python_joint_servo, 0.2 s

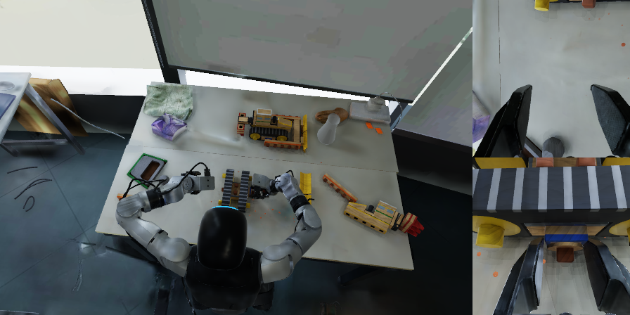R joints -59 -48 57 26 33 8 65, 323 -72 27, 3 73 -68, 100 -5 -1, 31. L joints -89 77 -80 -31 -41 51 -26, 322 135 99, 48 -22 -85, -88 -7 -48, 50. Camera -153 -39 1107, 51 3 -86, 7 -100 0
right.servo_j([-1.032, -0.844, 0.996, 0.459, 0.568, 0.138, 1.138])
right.gripper.move(0.031)
left.servo_j([-1.545, 1.349, -1.397, -0.533, -0.716, 0.893, -0.450])
left.gripper.move(0.050)

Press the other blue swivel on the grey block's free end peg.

right.gripper.move(0.000)
left.servo_j([-1.599, 1.411, -1.484, -0.495, -0.567, 0.865, -0.604])
